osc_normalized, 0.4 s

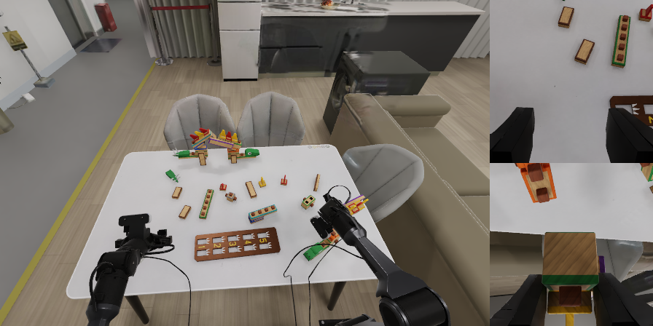R 327 -348 208, 39 -52 -76, 89 41 18, 31. L 270 302 234, 68 3 -73, 3 -100 -1, 52. Camera -68 23 907, 69 -3 -72, -5 -100 0

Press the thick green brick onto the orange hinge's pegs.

[-0.002, -0.020, -0.225, -0.092, 0.091, 0.072, 1.00, 0.000, 0.000, 0.000, 0.000, 0.000, 0.000, -0.29]
